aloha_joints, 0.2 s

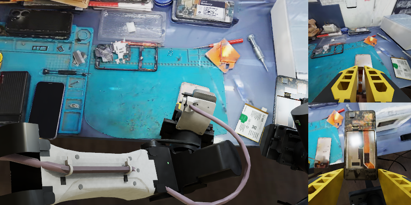R joints 28 38 37 -66 19 36, 158 -287 137, 49 -10 -87, -20 -98 0, 69. L joints -77 116 68 -1 -55 -42, 234 -101 92, 88 -18 -43, -21 -98 -3, 11. Camera 2 0 702, 37 -4 -93, 2 -100 5
[-1.350, 2.025, 1.179, -0.024, -0.958, -0.741, 0.12, 0.483, 0.657, 0.654, -1.153, 0.327, 0.621, 0.73]

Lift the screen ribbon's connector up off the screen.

[-1.349, 2.027, 1.181, -0.024, -0.956, -0.741, 0.30, 0.483, 0.657, 0.654, -1.153, 0.327, 0.621, 0.62]
